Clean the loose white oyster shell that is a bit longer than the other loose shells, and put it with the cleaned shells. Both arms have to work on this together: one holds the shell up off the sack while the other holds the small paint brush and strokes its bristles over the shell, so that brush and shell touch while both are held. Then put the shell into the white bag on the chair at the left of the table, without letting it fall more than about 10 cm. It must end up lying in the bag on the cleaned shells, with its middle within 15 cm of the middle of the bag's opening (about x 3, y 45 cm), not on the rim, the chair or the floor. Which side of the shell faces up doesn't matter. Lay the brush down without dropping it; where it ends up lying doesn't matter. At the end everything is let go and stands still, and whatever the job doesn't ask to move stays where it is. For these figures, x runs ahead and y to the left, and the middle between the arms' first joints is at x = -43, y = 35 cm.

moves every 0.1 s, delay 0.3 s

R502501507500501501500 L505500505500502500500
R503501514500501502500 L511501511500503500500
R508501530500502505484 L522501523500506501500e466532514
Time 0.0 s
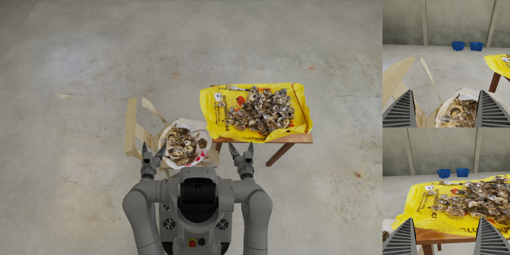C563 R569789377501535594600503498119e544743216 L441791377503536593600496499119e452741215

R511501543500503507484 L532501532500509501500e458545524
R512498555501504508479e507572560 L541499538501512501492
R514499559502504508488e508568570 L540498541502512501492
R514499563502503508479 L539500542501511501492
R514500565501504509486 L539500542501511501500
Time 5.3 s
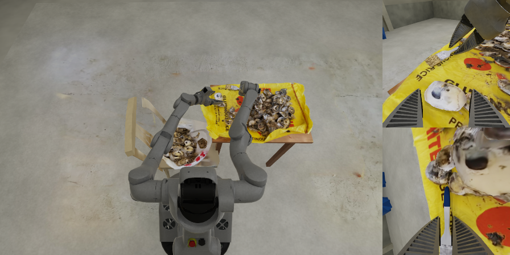C563 R589817495506578562482562424019e552732366 L546812475569555547555502416091e448746361

R501501500500500499484 L496501503500500500460
R501501500500500499484 L496501502500500500460
R500501499500499499489 L499500501500500501460
R500501499500499500489 L498505499499500501460
R499501500500499500489 L498506498499500501460
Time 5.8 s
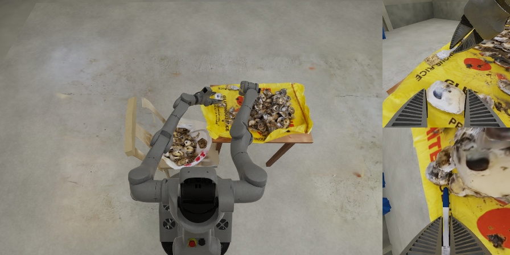C563 R590817496507578562483562424012e553731366 L546811476570554547555502416051e448745362

L496510497498500501476
L495512496498500501483
L495513496498500502485
L495513496498499502485
L495513496498499502485
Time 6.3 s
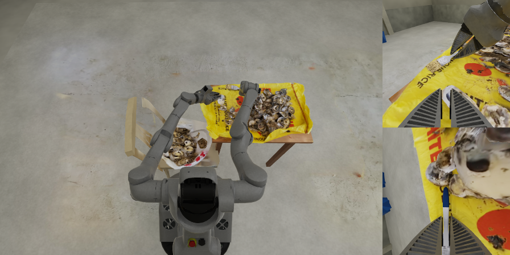C563 R590817496507578562483562424012e553731366 L547809477571553547554502416015e448744362

L495514495498500502486
L495514495498500501487
L495514495497500501487
L495514495497500502490
L495514495497500502490
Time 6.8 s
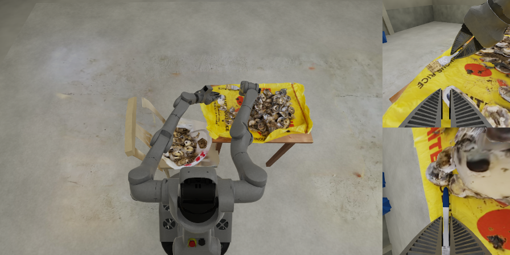C563 R590817496507578562483562424012e553731366 L547809477570553548555503416014e448744362

L495514495
L495514495
L495514496
L495514495
L495514495e501505497
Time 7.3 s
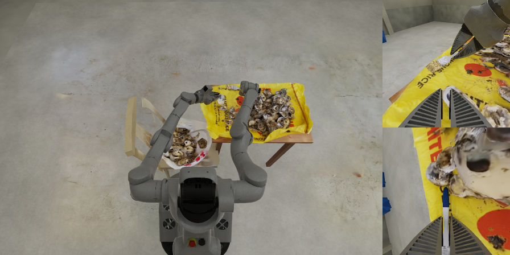C563 R590817496507578562483562424012e553731366 L547809477571553547555502416014e448744362

L495514495
L497514495
L497514495
L496514495
L495514495
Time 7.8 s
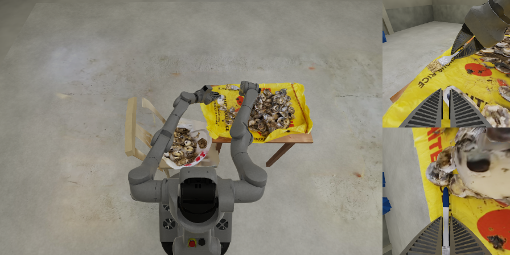C563 R590817496507578562483562424012e553731366 L547809477571553547555502416013e449745362

L495514495
L497507497499500501509
L500500500500500500500
L503501501500499500500
L506503503499498500500
L511503504499496500500
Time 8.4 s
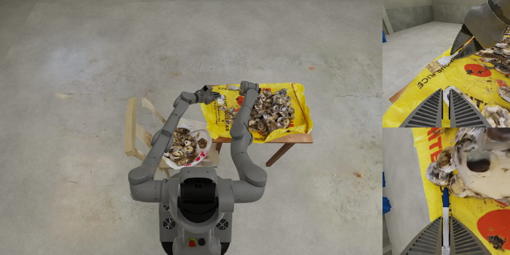C563 R590817496507578562483562424012e553731366 L547808477571553547555502416012e449744362

L516499505500495500500
L518498502500495500500
L517499500500495500500
L512500499500497500500
L508502498
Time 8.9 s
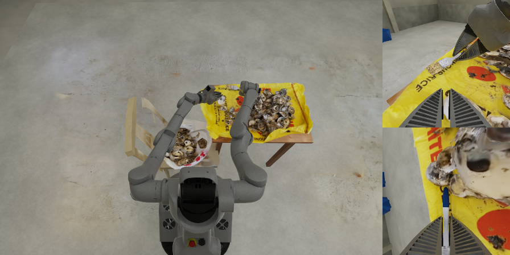C563 R590817496507578562483562424012e553731366 L551809479567553551560502420011e453744362

L502501499500499500534
L500498501500500500534
L500500499500499500522e496498501
L499499499499499500506
L495497498499497501510
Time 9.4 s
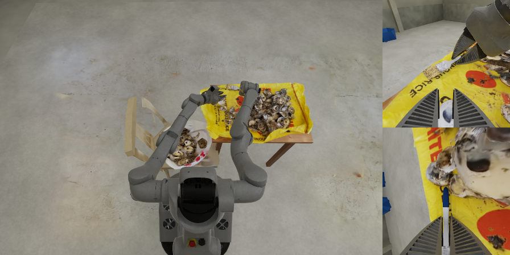C563 R590817496507578562483562424012e553731366 L555809479565553554563502422034e456745361

L497496496498495501509
L499497491497495501516
L498498490496494501512
L499497489496493501518
L499497488496493501513
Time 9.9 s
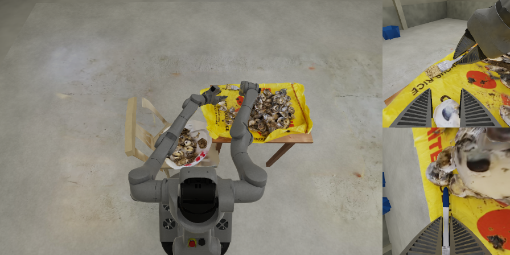C563 R590817496507578562483562424012e553731366 L554807477561556556567502425056e454747360

L500498490497495501512
L500499493498497501507
L500500497e499497502
Le497496503
hold
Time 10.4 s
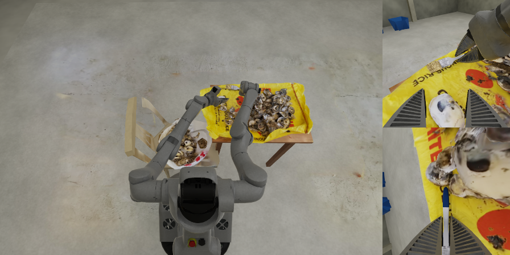C563 R590817496507578562483562424012e553731366 L553805473554560559574499433079e456752356

L501498501
L503499500
L503499499
hold
hold
